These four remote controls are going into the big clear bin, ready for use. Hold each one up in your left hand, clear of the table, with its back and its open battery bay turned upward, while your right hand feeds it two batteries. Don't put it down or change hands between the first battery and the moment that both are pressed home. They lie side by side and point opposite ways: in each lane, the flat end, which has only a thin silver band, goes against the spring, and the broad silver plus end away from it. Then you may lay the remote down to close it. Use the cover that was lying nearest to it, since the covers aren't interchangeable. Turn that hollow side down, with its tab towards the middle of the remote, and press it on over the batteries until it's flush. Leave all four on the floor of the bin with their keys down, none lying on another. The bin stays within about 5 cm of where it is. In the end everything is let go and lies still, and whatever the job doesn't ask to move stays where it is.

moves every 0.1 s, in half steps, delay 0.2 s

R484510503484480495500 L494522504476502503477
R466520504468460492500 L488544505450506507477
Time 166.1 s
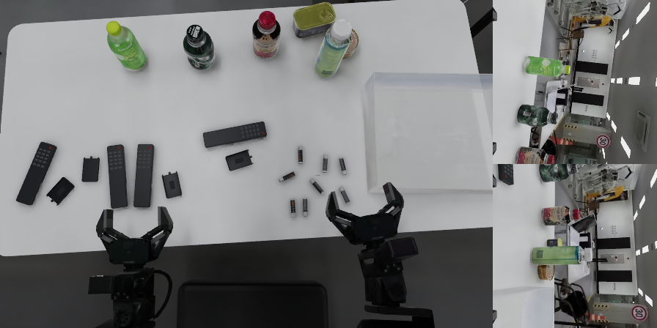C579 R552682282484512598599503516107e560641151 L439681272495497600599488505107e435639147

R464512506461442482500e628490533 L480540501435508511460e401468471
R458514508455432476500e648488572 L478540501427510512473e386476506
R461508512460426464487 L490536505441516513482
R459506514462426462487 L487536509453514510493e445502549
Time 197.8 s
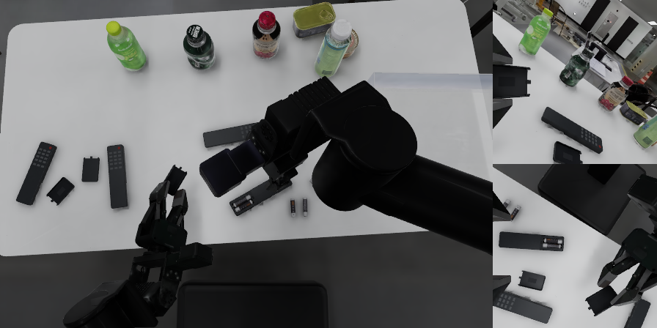C579 R501656280480597486444501583056e583598240 L458684277511530595555578469037e395628175

R463494472 L522456499541546568490
R485500487 L520456499547544567490
L522460497551542567490
L524460497555538565490
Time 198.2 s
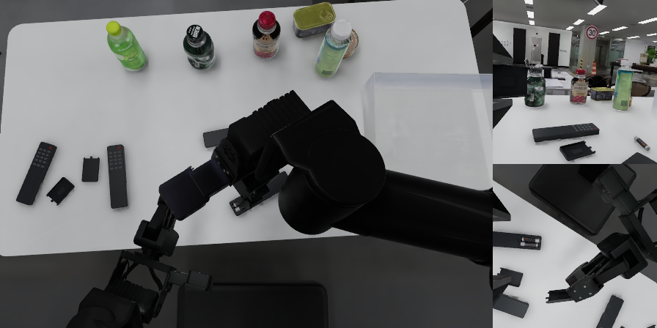C579 R491651274479597486443500582056e578599242 L463675276533513593498599486037e388621184

Re502488504 L528464497559534561490e499496518
Re502486506 L530466496563530559490e505500516
L534470494567526556490
L542470492569524552490
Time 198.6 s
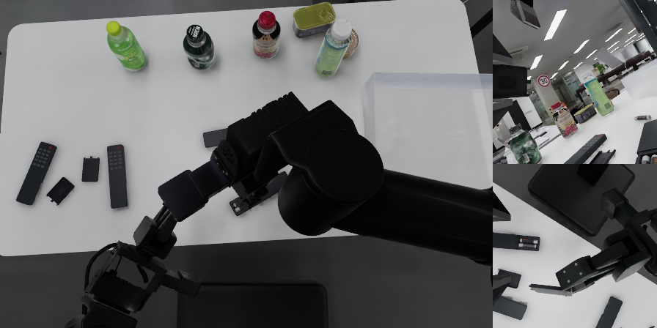C579 R491651273479597485443500582056e577598242 L469666274556496583455583534037e387619189

L550474493574520546490
L556474493576518542490
L554482493564512531490
L548484499553506521490
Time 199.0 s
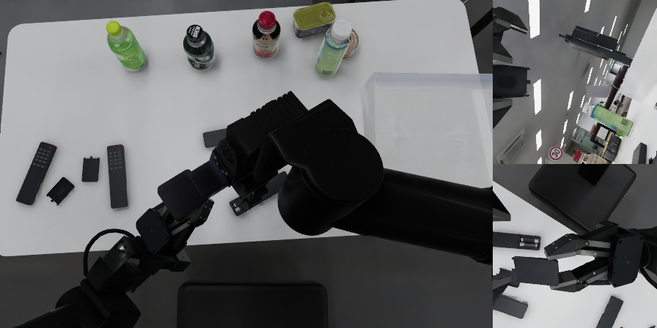C579 R491651273479597485443500582056e577597243 L479660271573480565442532575037e391623194

L530492502528502509490
L508496508508500502490e512510499
L500498504
hold
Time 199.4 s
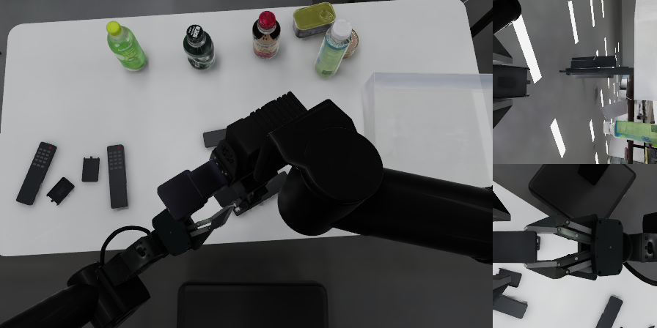C579 R490651273479597485443500582056e577597243 L486658270579471555443501582037e399627198

L504502498
hold
hold
hold
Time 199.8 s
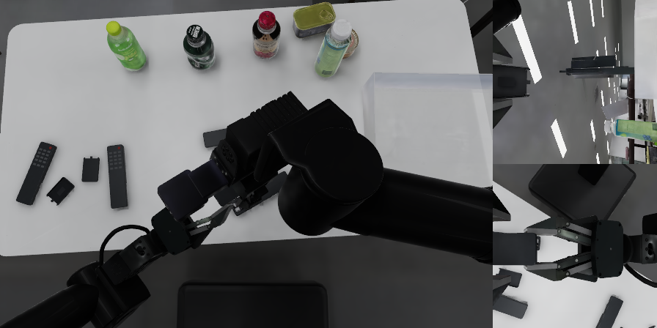C579 R491651273479597485443500582056e578597243 L486658270579471555443500582037e399628197

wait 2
R500512500
R498526498
R496532496
R496530494
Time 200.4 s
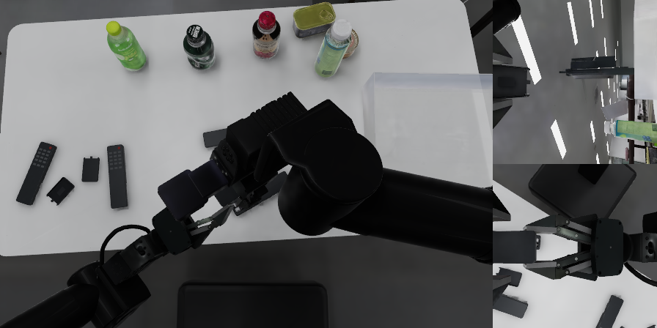C579 R490652274479597486443499582056e577597243 L487658270579472554443500582037e399628197

R494516496498500500464
R496506496498500500464
R496502496500498500476
R496502498500498500484
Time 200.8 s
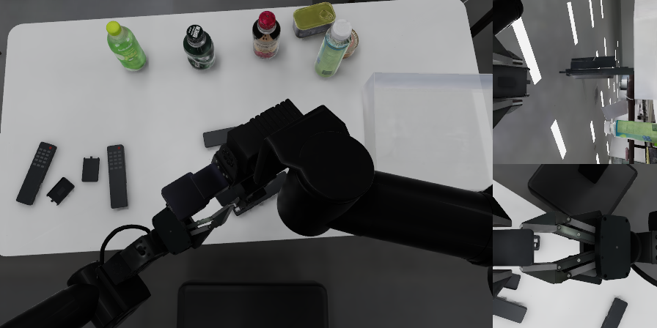C579 R490657273479597486443500582041e577599242 L487658270579472554443500582037e399628197

R496502498500498502484
R496502498500500502484
R498500498
R498500498
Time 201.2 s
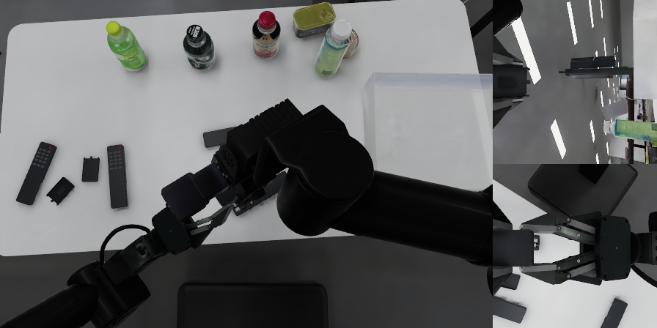C579 R490657273479597486443500582037e577599242 L486658270579472554443500582037e399628197

hold
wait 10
L500498500500500498520
L500498500500500498520
L500500500500500500515
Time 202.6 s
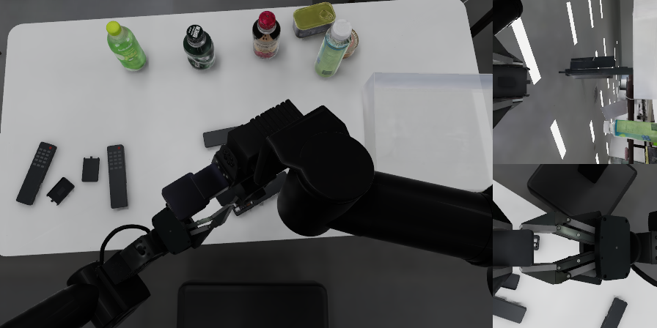C579 R490657273479597486443500582037e577600242 L486658270579472554443500582038e399628197

L498502502500500502505
L498502502
hold
hold
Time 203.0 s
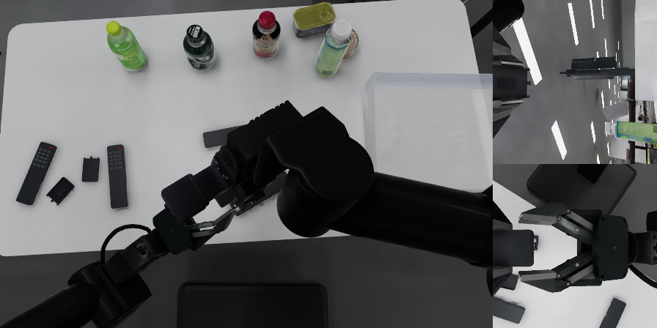C579 R490657273478597485443500582037e577600242 L487657270579471554444500583056e399628197

hold
L477500487490500497500
L455500474482498493500
L450506465463498486500
L452510467443498477500
L452512469434496469500
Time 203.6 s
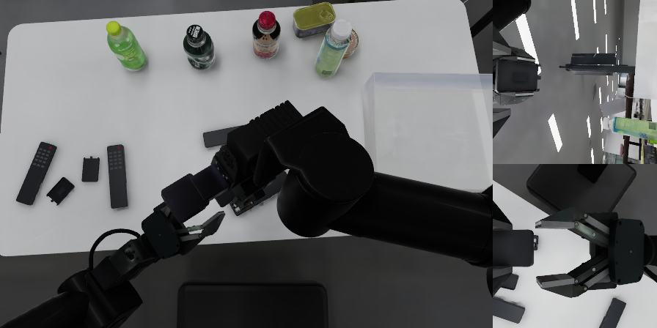C579 R490657273478597486443500582037e577600242 L481657268577474558442511581056e394624194

L451514475430492462500
R506536500502502494490 L455514480430488456500
R514572501507504488490 L455514486432486454500
R522612493509506480490 L456516490434484453500
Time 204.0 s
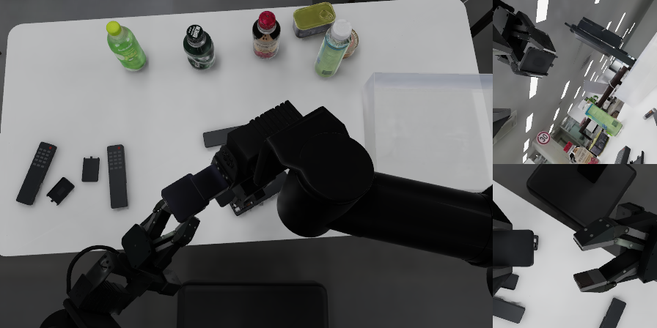C579 R490658273479597486443499582037e577601241 L469660265567487573447561559056e383615188

R526630493511508477490 L456514496438480451500
R527636487511508477490 L456514496445476447500e479472473
R525634489509508476490 L454516498449474447500e483472475
R517616489505504484490 L454518498458476456500
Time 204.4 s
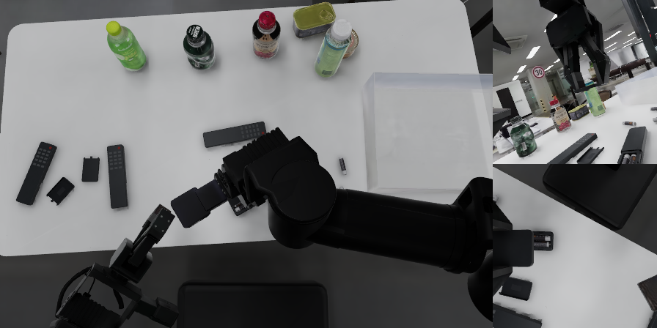C579 R494679275491600496448498585037e573606240 L459664264554504584472595514056e377607184

R511598491502502492490 L456514498468480462500
R508574492 L476506499483490479500
R505554490 L494498500
R500528494
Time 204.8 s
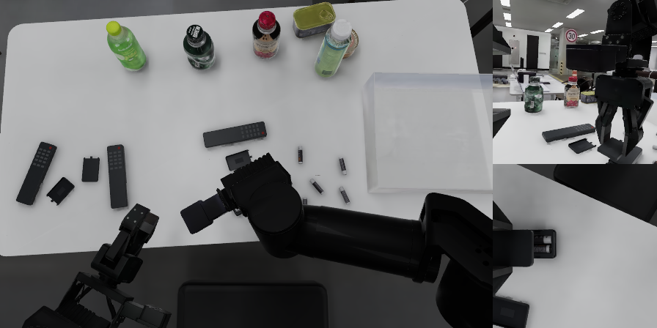C579 R497701274500600501451499587037e566614236 L450668264542514589503599484056e374602181

R500510494
R498504496
R498502496
R498502496
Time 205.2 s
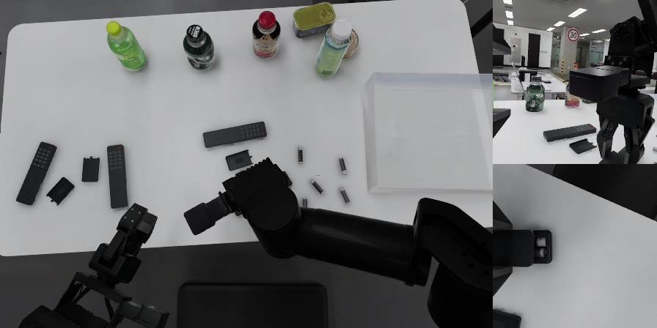C579 R498706274501600501451500587037e564616235 L450668264542514589504598483056e374602181

R500502496
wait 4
R492504496
R484508491
R482508491
R488506495
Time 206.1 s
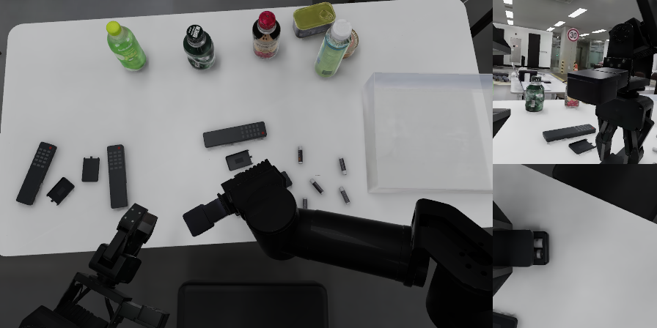C579 R497706273500600501451500587037e564616235 L450668264542514589504598483056e374602181

R496506500
R500506500
R502506500
R500506500
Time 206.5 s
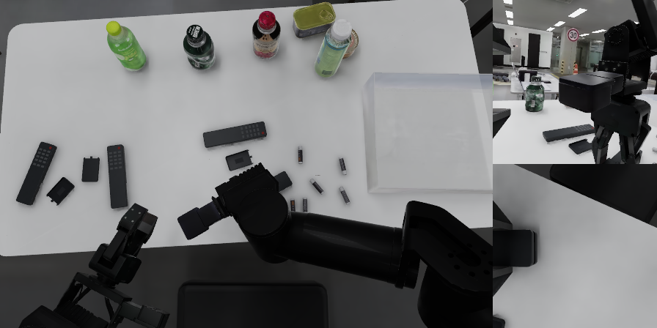C579 R495707272500600501451500587037e562617234 L450668264542514589504598483056e374602181

R502506496
R504508494
R504510494
R506510496
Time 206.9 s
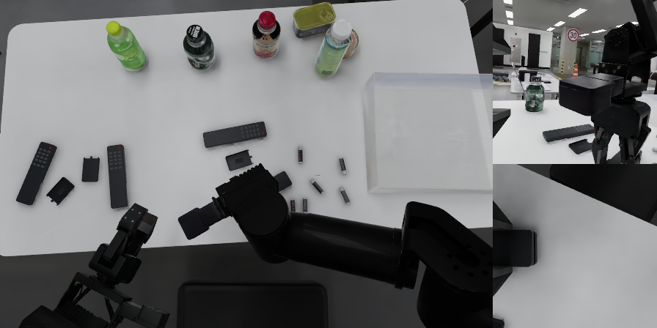C579 R495708272500600501450499587037e562617234 L450668264542514589504598483056e374602181

R506506500
R504504500
R504504500
R504504500
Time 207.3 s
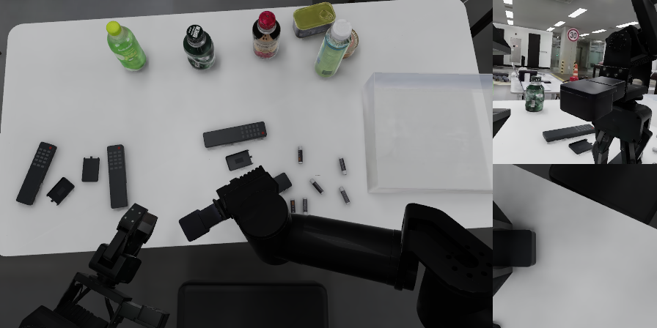C579 R495709271500600501450499587037e562618234 L450668264542514589504598483056e374602181

R504504500
R504504500
R504504500
R504504500
R504504500
R504504500
R504504500
R504504500
R504504500
R502502500500500500514
R500500500500500500508
R498496500498500500513
R494490500498500500507
R492486500500500500507
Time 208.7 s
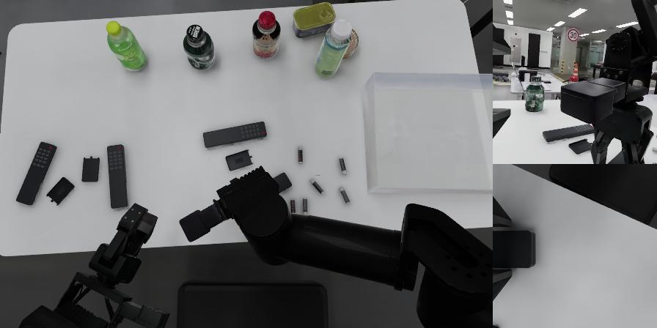C579 R495710271500600500450500587046e562618234 L450668264542514589504598483056e374602181

R490484499
R492488502
R496492504
R496492504
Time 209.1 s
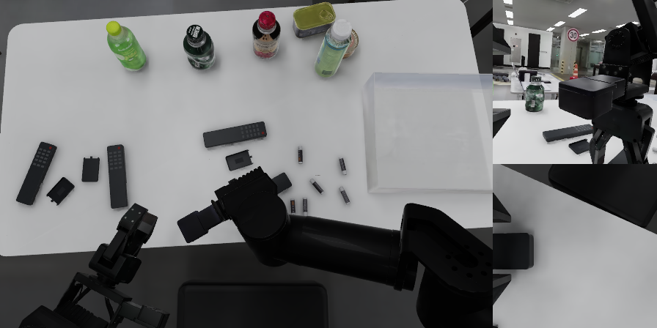C579 R494708270500600500451500587053e561618234 L450668264542514589504598483056e374602181

R498494504
R496494504
R496494504
R498496502
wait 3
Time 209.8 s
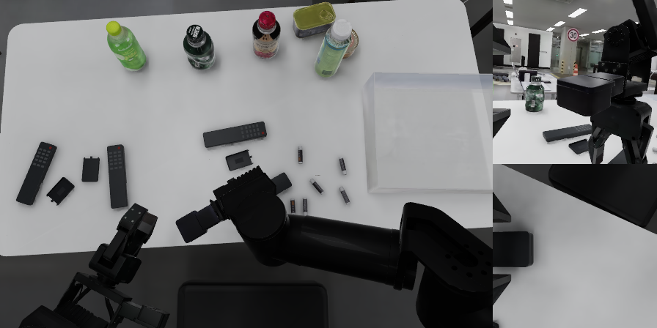C579 R494708270500600500450500587054e564617234 L450668264542514589504598483056e374602181

hold
R512500509487500523500
R521500513476500545500
R543504526471506549500
R535508518469504552500
R533514520478504537500
R537522518487506517500
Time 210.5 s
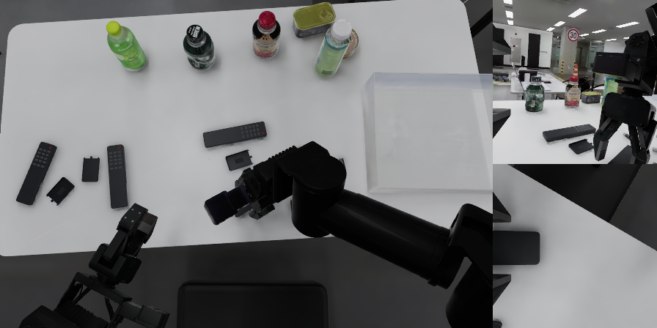C579 R496707272469593482449500586054e572618232 L450668264542514589504598483056e374602181

R512512505494502508466
R502506498498500502466
R494500496500498502478
R496502496500500502483
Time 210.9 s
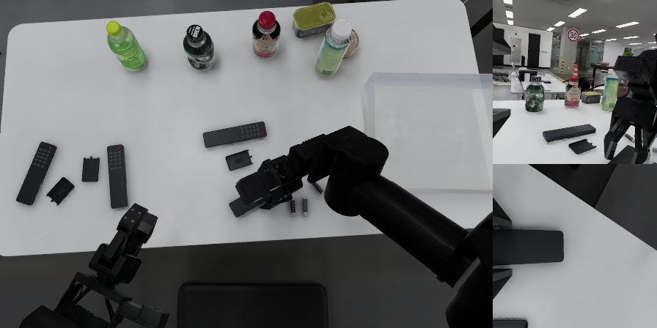C579 R502709275457587476451500587040e573619230 L450668264542514589504598483056e374602181

R498502496500500502483
R498502496500500500483
hold
hold
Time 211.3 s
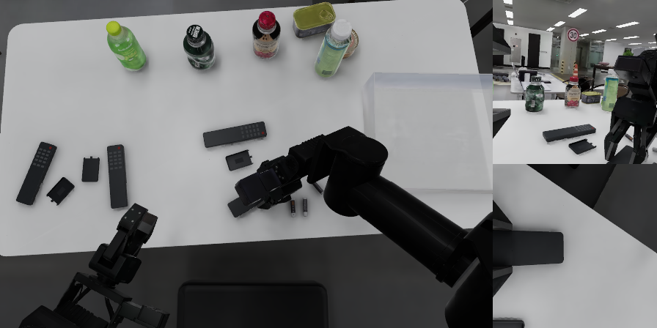C579 R501709275457587475450500587038e573619230 L450668264542514589504598483056e374602181

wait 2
R526472505 L482516505487488485500
R552442511 L465532510474476469500
R575408526502518500490 L459538516468468456500
R583390530502532502490 L457542516463460446500
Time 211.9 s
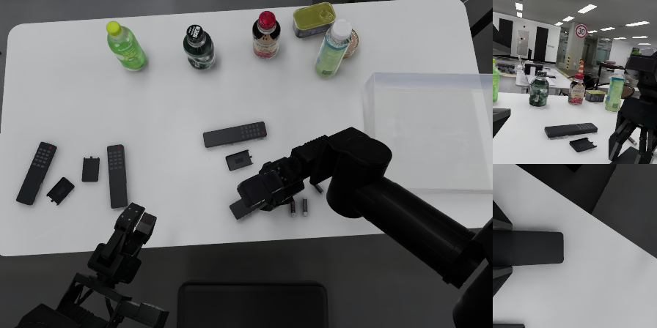C579 R504706274457587475450501587038e578618229 L448670265538517591514596476056e374602181

R597394531502548502490 L459540516465454442500
R604404533502560500490 L461536514469452440500
R619430528502568500490 L463538512471450438500
R627452531502574500490 L461538512473448441500
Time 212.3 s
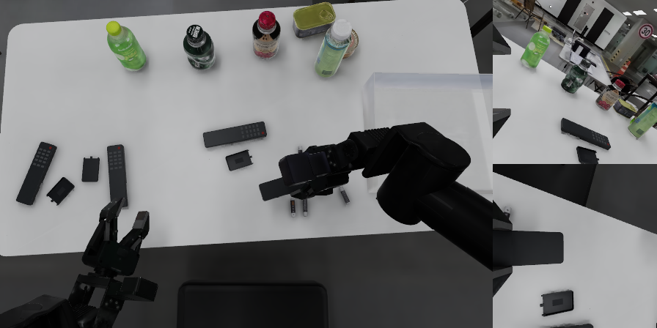C579 R523686280452587488477501597038e599609222 L439678268519531593559572464056e375604180

R637480529500578500490e558488425 L461540512477446441500
R639492531500580500490e544496428 L459540512481444441500
R639500527498582500490 L459542510485448447500
R641498529500582500490 L461542510488454453500e527540473
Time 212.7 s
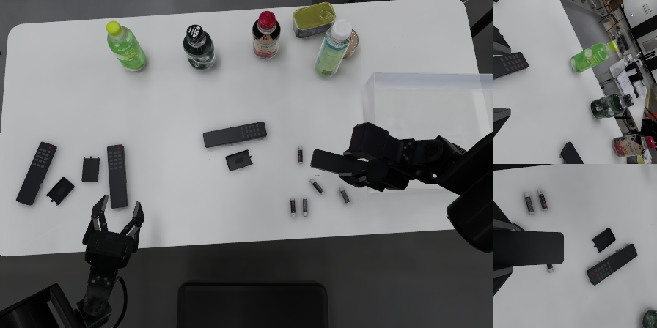C579 R550678288453587517533500594038e614604209 L430686271499545590594530486056e378609178

R641498531500582500490 L463542510494470470500e525534477
R645500530500580500490 L462542508497482484500
R643498531500576500490 L476528505498492494500
R643500531500572502490 L494508502
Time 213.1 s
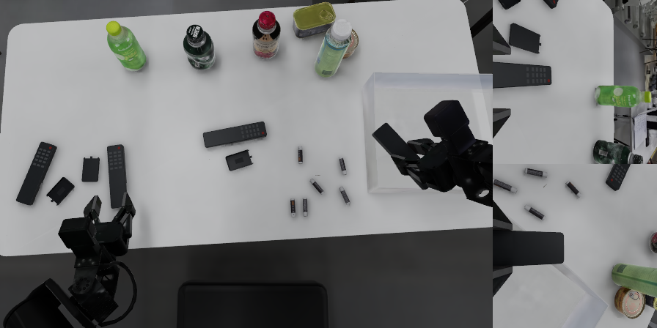C579 R579678294472587541582500558038e619604199 L422694273489552584599502512056e382615174

R636500533500564502490
R639500531500558502490e477530513
R626522533502536502490e479518525
R616544532502516504490
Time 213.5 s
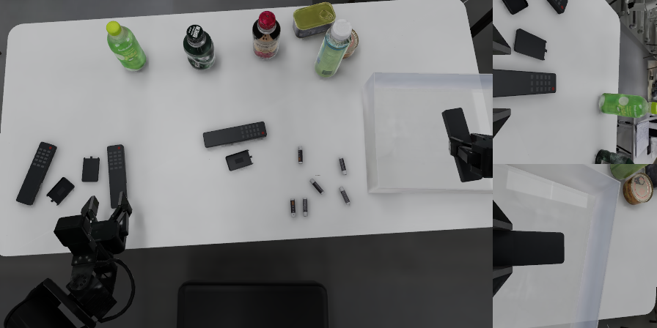C579 R609679300496587549599499511038e618607197 L420697273487553584599500515056e383617174

R577584520
R537608514
R502606504
R496582502
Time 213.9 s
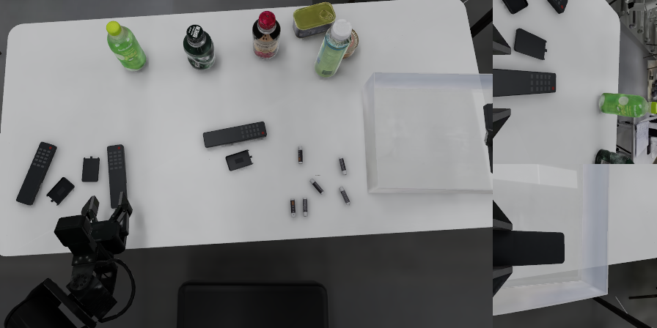C579 R631695306501587550600499500038e612610204 L420697273487553584599500515056e383617174

R494552506
R492538506
R494516508
R494502506
